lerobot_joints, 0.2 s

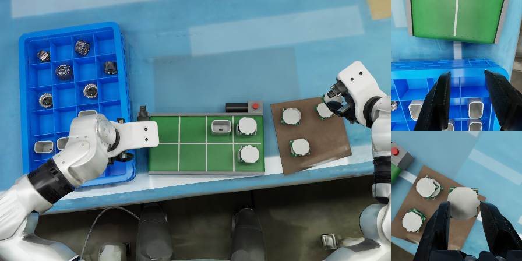R joints -71 -66 56 40 37 41 58, 375 -273 110, 41 31 -86, 60 -80 0, 33. L joints -81 71 -73 -15 -29 54 -63, 270 155 100, 1 -16 -99, -99 -13 1, 37. Camera 159 -10 859, 19 4 -98, 2 -100 -3
{"right_j1.pos": -71.2, "right_j2.pos": -65.7, "right_j3.pos": 55.7, "right_j4.pos": 40.2, "right_j5.pos": 37.1, "right_j6.pos": 40.8, "right_j7.pos": 58.2, "right_grip.pos": 39, "left_j1.pos": -80.7, "left_j2.pos": 71.3, "left_j3.pos": -72.7, "left_j4.pos": -15.5, "left_j5.pos": -29.3, "left_j6.pos": 53.6, "left_j7.pos": -63.1, "left_grip.pos": 44}

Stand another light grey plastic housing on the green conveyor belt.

{"right_j1.pos": -74.2, "right_j2.pos": -68.3, "right_j3.pos": 58.5, "right_j4.pos": 26.1, "right_j5.pos": 35.1, "right_j6.pos": 39.8, "right_j7.pos": 65.0, "right_grip.pos": 31, "left_j1.pos": -71.2, "left_j2.pos": 87.0, "left_j3.pos": -70.1, "left_j4.pos": -14.2, "left_j5.pos": -31.9, "left_j6.pos": 32.4, "left_j7.pos": -63.2, "left_grip.pos": 44}
